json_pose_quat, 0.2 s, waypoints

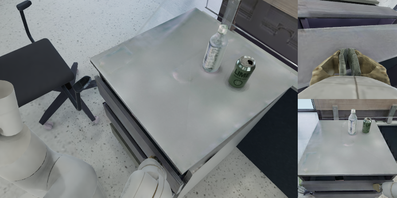R 350 -209 -155, 42 42 -81, -18 91 38, 0. Camera 170 -408 669, 34 45 -83, 80 -61 0
{"arm": {"position": [0.350, -0.209, -0.155], "rotation": [0.230, -0.046, 0.949, 0.209], "gripper": 0.000}}

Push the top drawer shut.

{"arm": {"position": [0.343, -0.208, -0.147], "rotation": [0.235, -0.048, 0.948, 0.208]}}
